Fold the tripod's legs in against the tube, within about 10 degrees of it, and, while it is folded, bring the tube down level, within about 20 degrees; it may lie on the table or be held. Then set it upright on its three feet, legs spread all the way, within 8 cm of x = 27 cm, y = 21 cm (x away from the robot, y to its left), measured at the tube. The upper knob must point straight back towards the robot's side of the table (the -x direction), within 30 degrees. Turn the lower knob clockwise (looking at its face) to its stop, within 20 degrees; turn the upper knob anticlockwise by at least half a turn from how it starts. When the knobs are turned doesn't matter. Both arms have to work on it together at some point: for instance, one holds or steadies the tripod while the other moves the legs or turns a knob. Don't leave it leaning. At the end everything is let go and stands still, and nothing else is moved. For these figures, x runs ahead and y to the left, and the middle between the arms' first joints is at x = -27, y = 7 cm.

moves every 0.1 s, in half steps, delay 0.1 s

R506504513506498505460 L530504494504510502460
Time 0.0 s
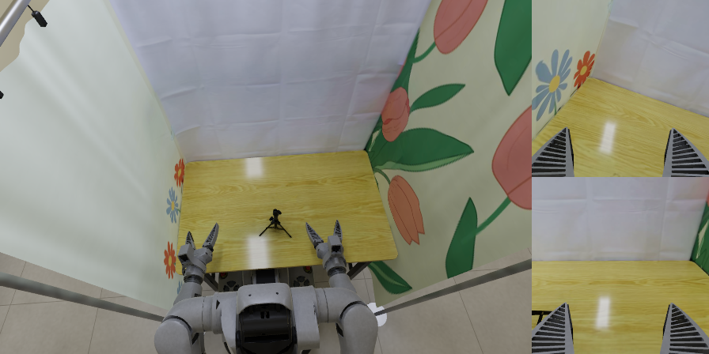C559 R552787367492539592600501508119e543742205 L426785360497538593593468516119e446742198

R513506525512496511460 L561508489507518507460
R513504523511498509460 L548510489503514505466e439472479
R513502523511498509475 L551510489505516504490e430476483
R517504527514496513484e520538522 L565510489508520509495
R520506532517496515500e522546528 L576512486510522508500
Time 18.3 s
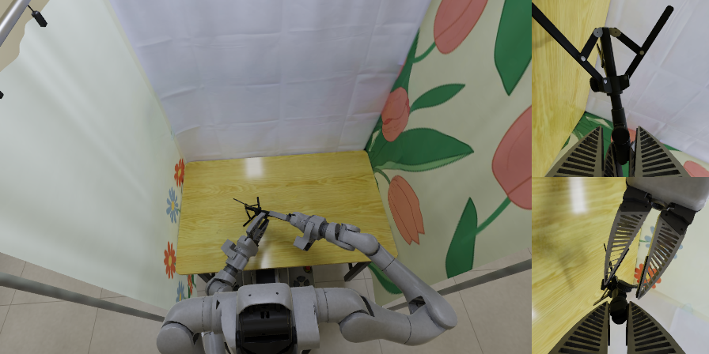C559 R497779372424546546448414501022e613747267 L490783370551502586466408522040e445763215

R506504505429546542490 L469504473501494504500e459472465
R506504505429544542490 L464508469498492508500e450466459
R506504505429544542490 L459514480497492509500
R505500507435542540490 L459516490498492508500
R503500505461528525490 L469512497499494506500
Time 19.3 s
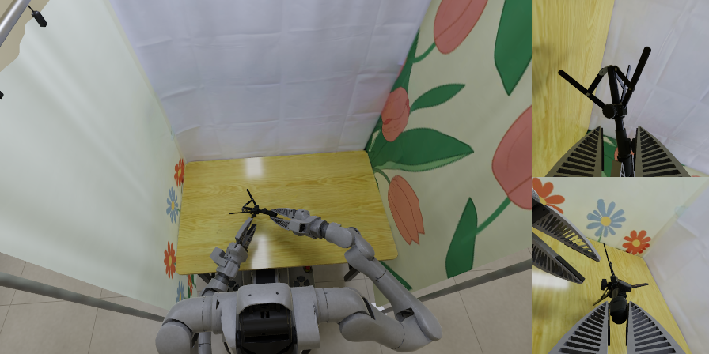C559 R498779374424546546521451584022e604759261 L476786367541507591472406520040e435757208

R501498502482512513490 L487506506499496503500
R499500498474514515490 L486506507
R499498503474516515490 L488504508e485502503
R499496503475516517490 L487504509501498504500e483504504
R499496503475518517490 L488502508
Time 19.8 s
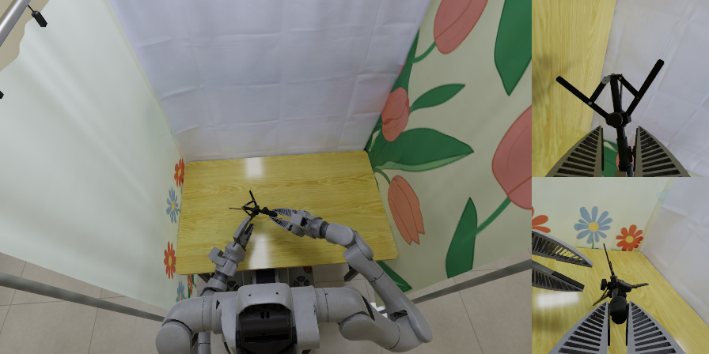C559 R498780374424546546536471589022e599764262 L474788368540508591473406520040e434758209

R502496503481512511490 L495500506
R502496503493504505490 L495500503
R501496504 L495500503
L495500503
L495500503
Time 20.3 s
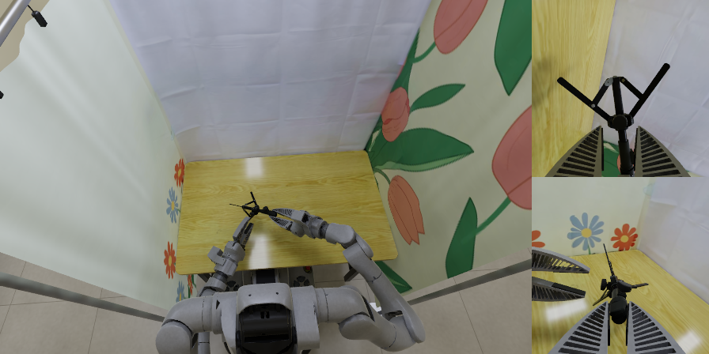C559 R498779374424546546543483589022e596767263 L473788368539508592474405520040e433758209

L494500502
hold
hold
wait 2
L508502522502502499495
L514506541503504498496
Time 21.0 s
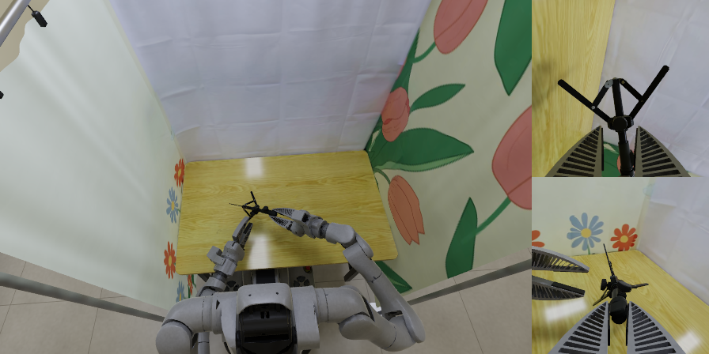C559 R498779374424546546543482588022e596767263 L473788369539508592474405519039e433759210

L517504542503504498500
L517500532
L514500520
L508502512
L506502505501502502464
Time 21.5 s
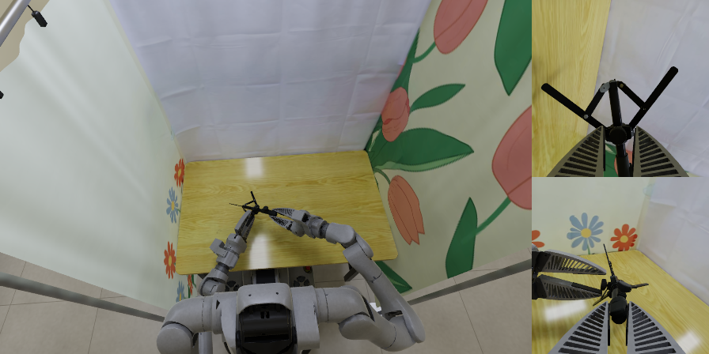C559 R498779374424546546543482588022e596767263 L475788377541505591473405518036e432766217

L506502501501502502464
L506500498500502500481
L506500498500502500481
L506500498500502500481
L518494490
L529486485
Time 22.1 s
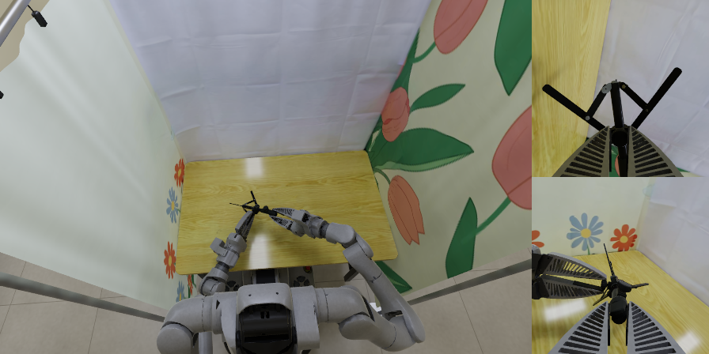C559 R498779374424546546543482588022e596767262 L475789377541506591474405518020e432766217

L532484483
L526486485
R503508498504502512490 L515492490517502535490
R505516497510502525490 L511496495533504572490
R507520495511504526490 L511496495533506572490
